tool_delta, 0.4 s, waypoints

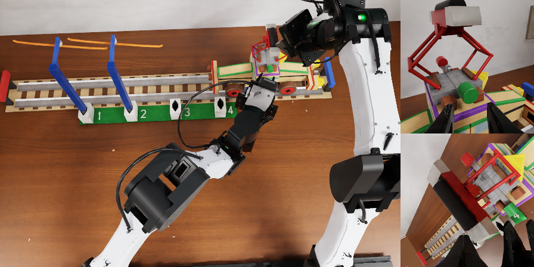R 185 636 482, -40 79 46, 53 61 -59, 0. L 167 740 446, 38 -4 92, 92 0 -38, 29. Camera 899, 0 93 37, 100 0 0

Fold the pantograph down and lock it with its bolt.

R499501501500500500500 L498500500500499500499
